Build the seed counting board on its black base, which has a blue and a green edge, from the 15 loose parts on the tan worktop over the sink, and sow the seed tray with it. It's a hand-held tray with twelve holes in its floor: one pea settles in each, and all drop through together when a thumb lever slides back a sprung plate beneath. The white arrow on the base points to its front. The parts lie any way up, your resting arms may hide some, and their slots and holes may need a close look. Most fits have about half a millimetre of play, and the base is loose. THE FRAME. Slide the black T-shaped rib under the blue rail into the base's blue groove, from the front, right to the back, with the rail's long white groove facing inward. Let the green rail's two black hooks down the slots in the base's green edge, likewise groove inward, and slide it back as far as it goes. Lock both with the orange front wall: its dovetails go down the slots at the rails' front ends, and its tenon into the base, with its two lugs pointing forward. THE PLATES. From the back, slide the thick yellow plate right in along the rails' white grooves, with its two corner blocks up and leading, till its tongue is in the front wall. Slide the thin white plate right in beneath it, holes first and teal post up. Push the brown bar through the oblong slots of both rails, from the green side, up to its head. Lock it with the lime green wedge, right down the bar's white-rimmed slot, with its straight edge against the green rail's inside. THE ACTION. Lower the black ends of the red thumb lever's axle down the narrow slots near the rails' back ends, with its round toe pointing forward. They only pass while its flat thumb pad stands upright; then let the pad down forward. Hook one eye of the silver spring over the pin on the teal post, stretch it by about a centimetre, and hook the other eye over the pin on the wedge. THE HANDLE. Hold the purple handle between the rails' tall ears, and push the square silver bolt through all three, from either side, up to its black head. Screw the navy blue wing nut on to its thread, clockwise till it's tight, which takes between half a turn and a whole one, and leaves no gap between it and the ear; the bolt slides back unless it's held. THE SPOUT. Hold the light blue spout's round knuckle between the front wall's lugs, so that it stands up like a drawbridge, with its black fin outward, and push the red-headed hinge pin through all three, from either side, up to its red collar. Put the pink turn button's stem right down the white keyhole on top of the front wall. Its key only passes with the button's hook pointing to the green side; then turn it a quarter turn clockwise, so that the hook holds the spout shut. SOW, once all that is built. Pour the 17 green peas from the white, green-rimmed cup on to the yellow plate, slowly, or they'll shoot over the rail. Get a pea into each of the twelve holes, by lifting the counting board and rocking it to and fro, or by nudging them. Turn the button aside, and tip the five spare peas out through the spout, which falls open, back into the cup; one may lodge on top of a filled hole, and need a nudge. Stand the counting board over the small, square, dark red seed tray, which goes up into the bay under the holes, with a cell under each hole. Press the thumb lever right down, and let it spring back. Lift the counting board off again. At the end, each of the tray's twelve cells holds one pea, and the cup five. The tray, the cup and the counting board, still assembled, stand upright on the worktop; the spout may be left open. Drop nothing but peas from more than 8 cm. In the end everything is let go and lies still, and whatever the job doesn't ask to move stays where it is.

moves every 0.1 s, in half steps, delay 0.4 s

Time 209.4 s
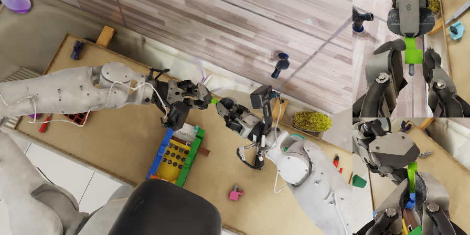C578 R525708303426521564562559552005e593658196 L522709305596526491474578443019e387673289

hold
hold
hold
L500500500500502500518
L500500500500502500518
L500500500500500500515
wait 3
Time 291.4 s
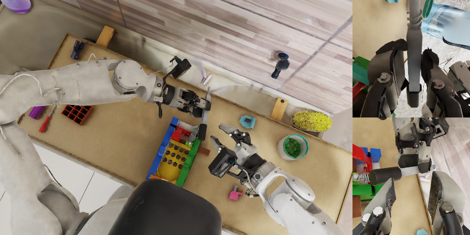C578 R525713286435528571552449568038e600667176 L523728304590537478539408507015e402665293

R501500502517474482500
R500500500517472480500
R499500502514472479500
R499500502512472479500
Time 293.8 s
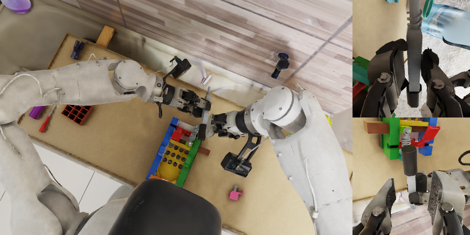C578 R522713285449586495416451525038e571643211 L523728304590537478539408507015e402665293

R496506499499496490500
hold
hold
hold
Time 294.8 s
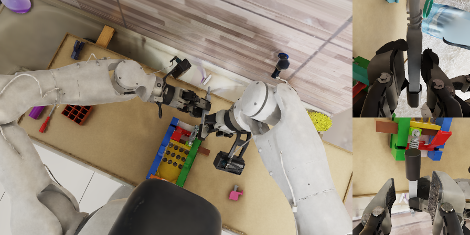C578 R521715286461592492409464521038e564640214 L523728304590537478539408507015e402665293

R493512498
R491514499
R491514497
R493514496
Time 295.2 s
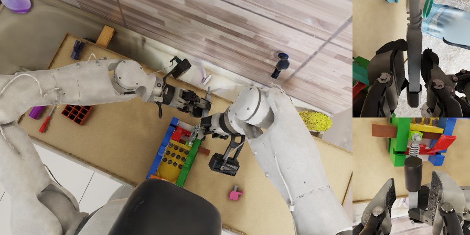C578 R519721285461592493410463521038e565641215 L523728304590537478539408507015e402665293

R493512498
R493512498
R493510498
R495506497
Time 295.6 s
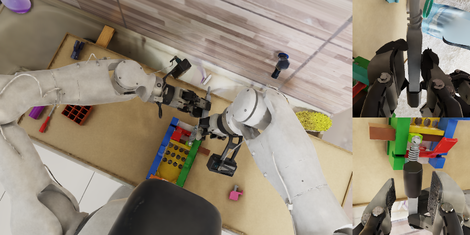C578 R518723285461592493410463521038e565642216 L523728304590537478539408507015e402665293

R497504497
R498502499500500500461
R498500499500500500461
R498500499500500500475
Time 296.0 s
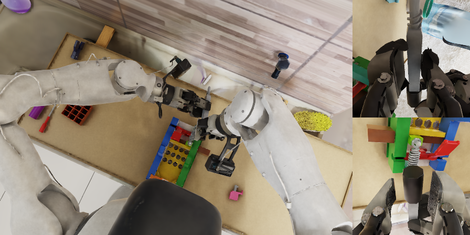C578 R517725285461592493410463521038e565642217 L523728304590537478539408507015e402665293

R498500499500500500480
R498500499500500500480
R498500499500500500480
hold
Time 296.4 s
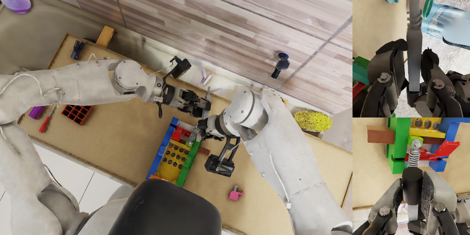C578 R517725285461592493410463521021e565642217 L523728304590537478539408507015e402665293

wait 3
L500500500500500500518
L500500500500500500518
L500500500500500500515
R505500503
R504500501
R502500501
R503500503
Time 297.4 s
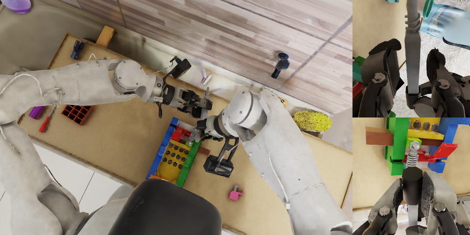C578 R516725284461592493410463521021e564642216 L523729304590537478539408507029e401665293

R519502488503486497490 L473488506
R533502471506470494490 L445478513
R530502468506470494490 L431484515502502506521
R525502473507476496490 L429494507504506511521
R524502476507478496490 L433496506504506511513
R524500476505476494490 L431500507504506513500
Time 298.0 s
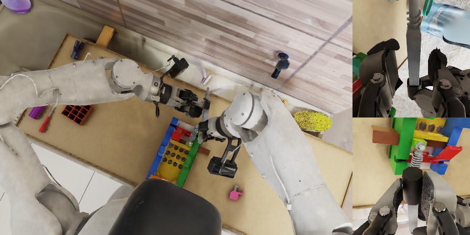C578 R519725283463593492408464513021e565642216 L519727305590537477539408507031e399665292

R523500474505476494490 L428504505503506516500
R524500476506478494490 L430504505503506516500
R523500474505478494490 L430504505505508517500
R523502474505476496490 L428504505505508517500
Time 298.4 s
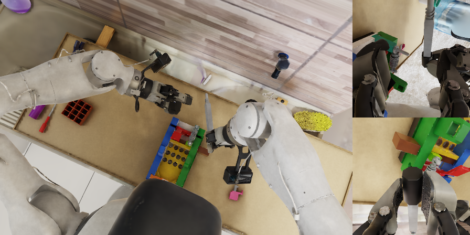C578 R524726278469594490406468493021e568641211 L505726307586545475547412503051e388664286

R524502476507476496490 L431504507505506515500
R524502476506476494490e501490477 L431506507505506515500
R522500476505476494490e499490475 L430506505505508517500
R524500476505478494490 L431504507505508517500e483492478
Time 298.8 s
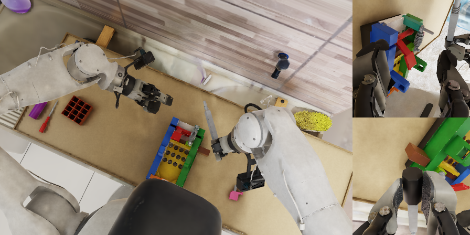C578 R529726273475596489407473475021e569640207 L490728307578556471558418497051e382663281

R524502476507478496490 L431504507505506517500
R523502474507476496490 L429508507505506517500
R521500475505476494490 L430506505505508515500
R522500476505478494490e502492472 L430508505505508517500
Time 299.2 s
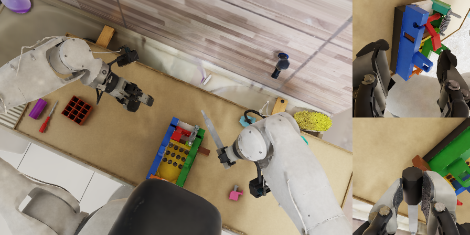C578 R534726268480597489412478457021e570638203 L475729307568566469567426491051e376663276

R524502476507476496490e501494470 L428508505505508517500
R524502476507478496490 L430506505505506517500
R524500476505478494490 L432508504505506517500e496482480
R524500476506476494490 L430508503503508518500e503474482
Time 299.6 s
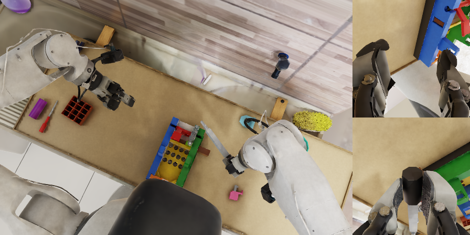C578 R539727263486599490421483442021e573638197 L460731308557575468575436484051e373663272

R522502476507476496490 L426510504504508520500
R520502475505478496490 L428510505505508517500
R521502475505478496490 L430508503505508517500
R522502476507476496490 L430508503505508517500e517458482
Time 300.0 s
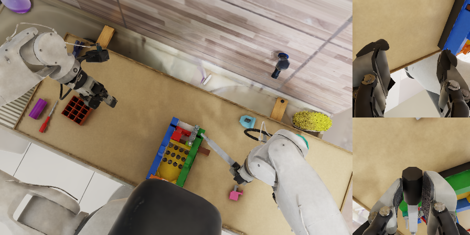C578 R544727258492599493432489428021e575638191 L446733309545583467581447477051e371661268

R522502476507476496490e514508462 L430510503505508517500e526446482
R521500475505476496490e514512462 L424512505505506522500
R522500476505478494490 L425512502504506520500
R510500486503488497490 L427512501504508520500e523462487
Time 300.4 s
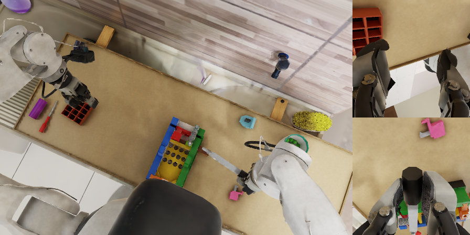C578 R549727254497600496445495416021e578640185 L431735309532589468586458470052e371658265

R501500496 L427512501506508519500e534454489
R499500498 L427514500504506520500
L426516498503508518500
L429516501503508518500e528472496
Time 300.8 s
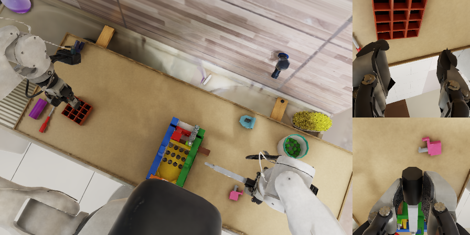C578 R553727249500600500459500409021e582642178 L416738310518594470588471463052e374651262

L437514500503506518500e535466500
Re508508500 L455510497502504514500
Re508508500 L467512494500504508500
L469514495500504508500
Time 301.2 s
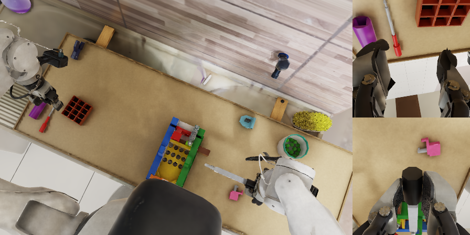C578 R553727249500600500460500408021e582643177 L401740311504596473589484457052e378645260

L472514496500502508500e525484505
L476512497502502506500e527482506
L475510495500502506500
L482508495
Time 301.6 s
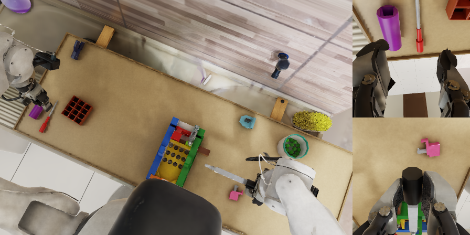C578 R553727249500600500460500408021e583644177 L392743311495597475588493454052e382641260

L487506498499502504500
L487506498
L489506497
L489506497501502502500e514492504
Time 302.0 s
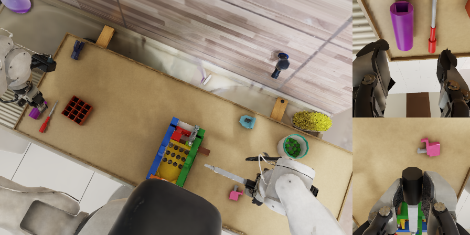C578 R553727249500600500460500408021e583644177 L388745310491597476588497452052e385640260

L489506499e514492504
L491502497499500504500
L495502497
hold
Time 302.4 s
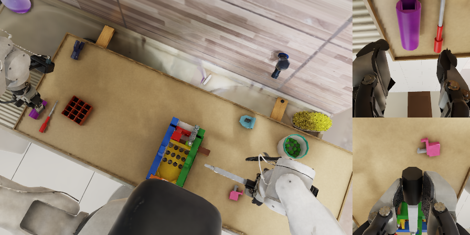C578 R553727249500600500460500408021e583644177 L386746310489597476587498452052e385640261

hold
hold
L501520502
L502534506
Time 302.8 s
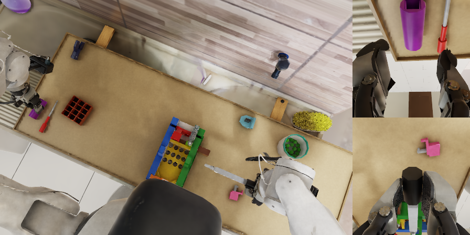C578 R553727249500600500460500408021e583644177 L385747310488596477587499451052e387639261

L503536503
L502530506
L501520504
L500516500
L499514498
L499514496
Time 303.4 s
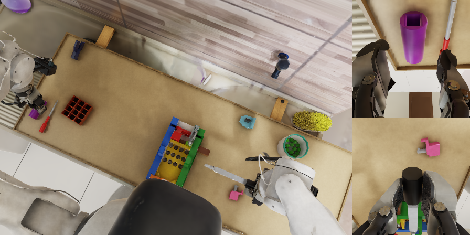C578 R553727249500600500460500408021e583644177 L385752311487596477587500451052e387641264

L499512496
L499512496
L499510496
L499508496
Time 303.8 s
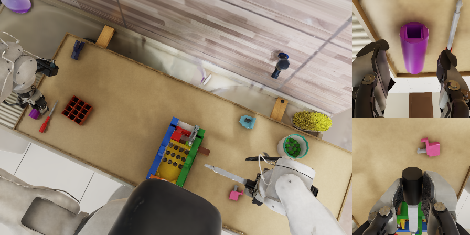C578 R553727249500600500460500408021e583644177 L385755311487596477587500451052e386642266

L497510497
L497508497
L499504496
L499502498500498500460
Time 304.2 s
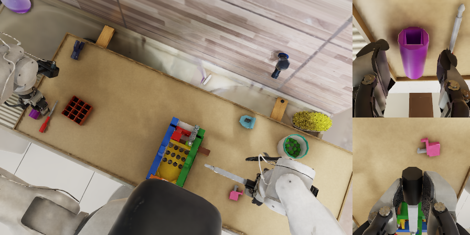C578 R553727249500600500460500408021e583644177 L385757311487596477587500451052e386643267

L499500498500498500460
L500500500500500500460
L500500500500500500473
L500500500500500500473
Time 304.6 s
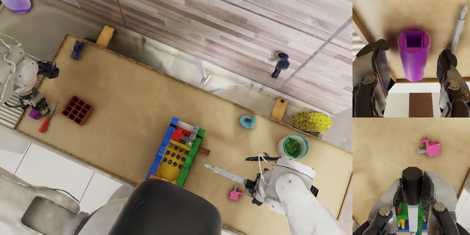C578 R553727249500600500460500408021e583644177 L384758311487596477587500451046e386643267

L502500499500500500473
hold
hold
hold
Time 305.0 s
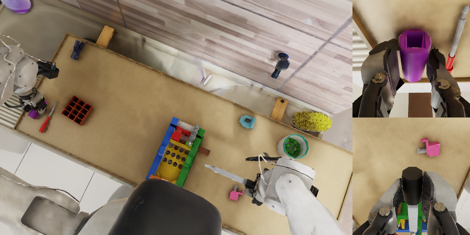C578 R553727249500600500460500408021e583644177 L384758310487596477588500452028e386643267

hold
L500482500
L500464500
L501464529510512505490
L503474558519524509490
L512480567523528507490
L517484568523528507490
L523486566523530507490
L526486565521530506490
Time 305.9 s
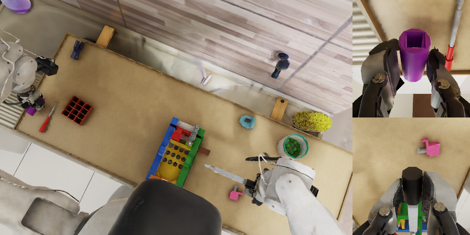C578 R553727249500600500460500408021e583644177 L385753314484597482584504447028e387641265

L518490536511516503490
L520490538513516502490
L527484554518526505490
L524488539513518502490
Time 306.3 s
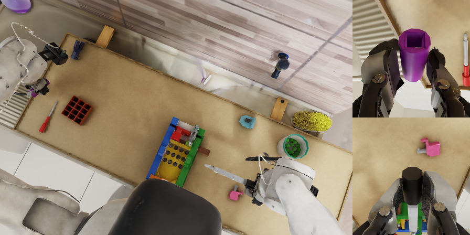C578 R553727249500600500460500408021e583644177 L388750329477597503570519432028e389639265

L528488535513518502490
L536484548518524503490
L530486535511518501490
L531486532511518501490
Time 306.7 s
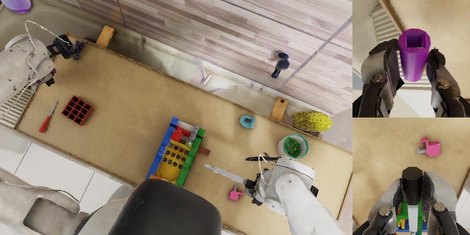C578 R553727249500600500460500408021e583644177 L393747338476596517559528425028e391639266

L541480546517524501490
L536484535513520502490
L536486529511520501490
L549480535515524500490
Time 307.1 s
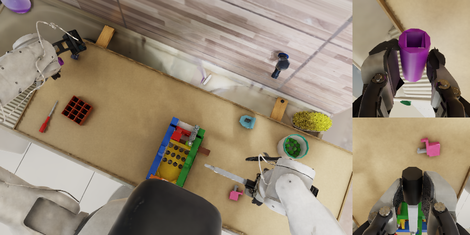C578 R553727249500600500460500408021e583644177 L400744345479593529548536420028e392638266

L540482529513520500490
L544482526513520500490
L553480530515524500490
L545482524511520501490
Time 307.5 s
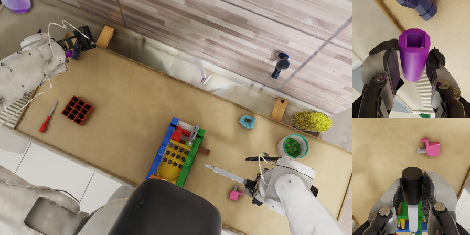C578 R553727249500600500460500408021e583644177 L408741353484589542534545417028e393638267

L546482519511520501490
L558478524515526500490
L550482518512520498490
L550482514510520499490
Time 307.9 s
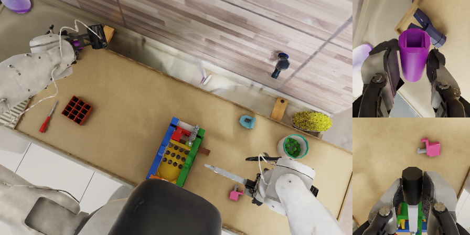C578 R553727249500600500460500408021e583644177 L418737359492585552521553418028e394638267

L561478515512526498490
L554480513510522499490
L550480507510520499490
L561476506512524498490
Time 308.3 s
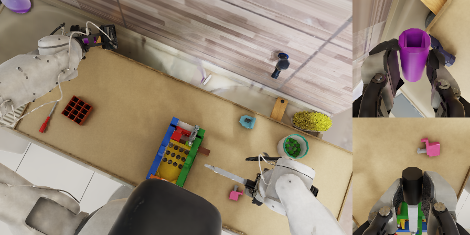C578 R553727249500600500460500408021e583644177 L429733363501580560509560420028e395637267

L554480504510522499490
L555480502510522499490
L563478500510526499490
L556480497510522499490
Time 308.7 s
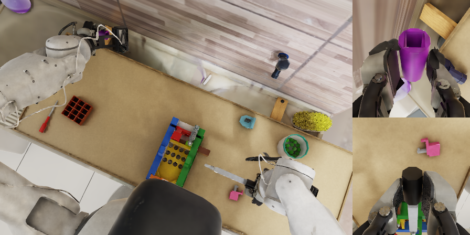C578 R553727249500600500460500408021e583644177 L441728365513575565496566425028e396637268

L553480496510520499490
L562480489510526499490
L554482492508522500490
L553482488508522500490
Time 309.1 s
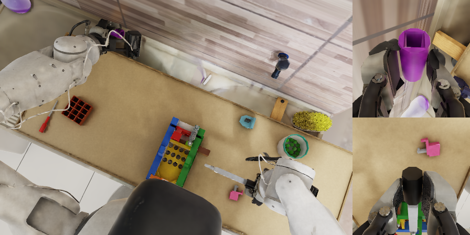C578 R553727249500600500460500408021e583644177 L453723366525569567484572432028e397637268

L562478483512526498490
L554482484510522499490
L552484480508522500490
L557480476508526500490
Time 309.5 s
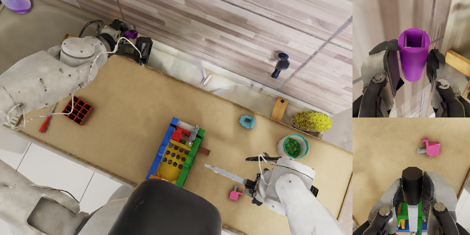C578 R553727249500600500460500408021e583644177 L465719364537565567474576441028e399636268

L550484478508522500490
L549484476508522500490
L557484468509528501490
L548484473508524500490
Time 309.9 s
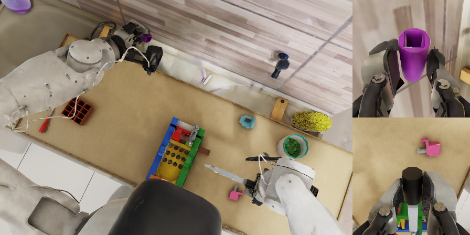C578 R553727249500600500460500408021e583644177 L477715359549559563465580452028e400636268

L545486469508522500490
L551486461508526500490
L544486466508522500490
L539488465509522501490
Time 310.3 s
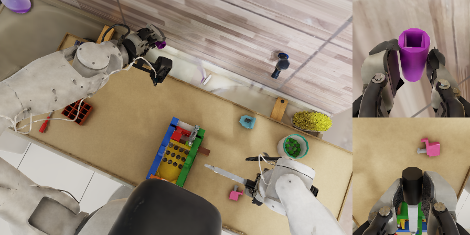C578 R553727249500600500460500408021e583644177 L488712354561556557457583464028e402635268

L547486456509528501490e501502502
L539488463506522500490e499504504
L536488462506522500490
L541488450509528501490
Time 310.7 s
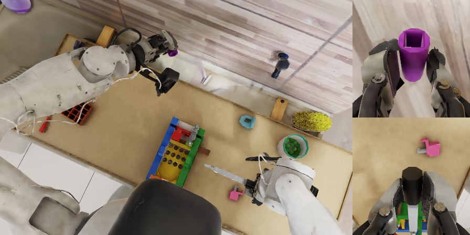C578 R553727249500600500460500408021e583644177 L497709346570552549453585477028e403635268

L534490460508522500490
L531492459509522501490
L535494445509528503490
L528494456507522502490
